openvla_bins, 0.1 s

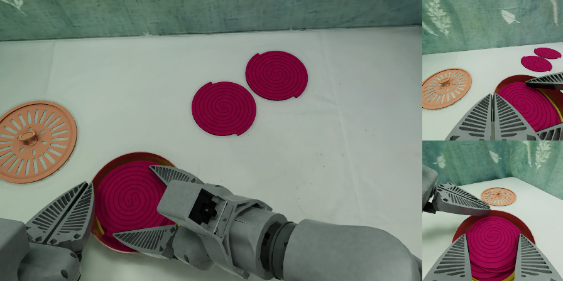R -109 96 494, -74 -6 67, 40 -84 36, 102. L -191 79 488, 12 -51 85, 99 14 -6, 3. Camera 538, -1 -40 -92

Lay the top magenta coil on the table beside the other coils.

129 128 125 135 131 126 211 128 128 128 128 128 128 0
